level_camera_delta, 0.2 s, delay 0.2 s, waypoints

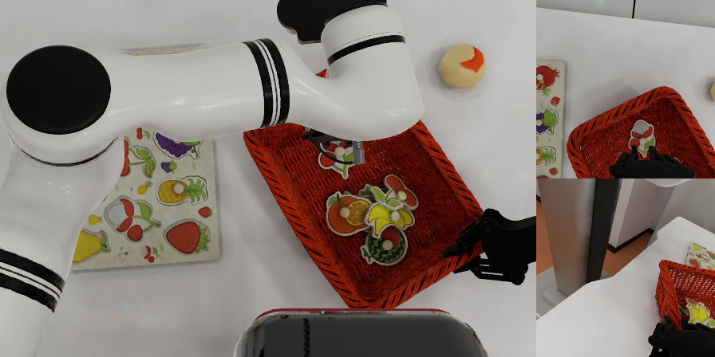R 214 771 34, -72 67 -19, -50 -31 81, 14. L 72 764 178, 0 100 1, 100 0 5, 21. Camera 851, -2 99 17, 100 2 0

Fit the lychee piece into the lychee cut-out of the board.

R500500500501501500496 L505512499499504500499
